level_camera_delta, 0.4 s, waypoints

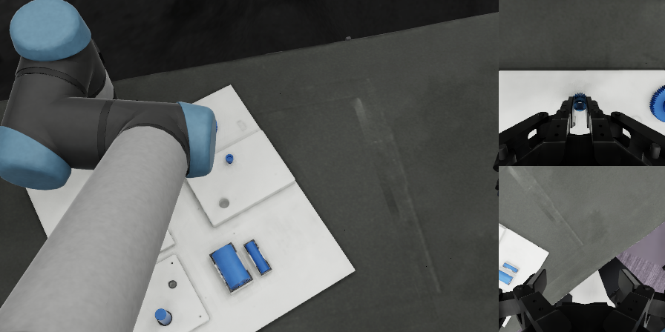R 288 458 159, 1 100 1, 88 0 -47, 85. L -213 721 351, 0 100 0, 86 0 50, 14. Camera 777, 0 91 40, 100 0 0

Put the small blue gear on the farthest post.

R500500500 L500507500500500500486
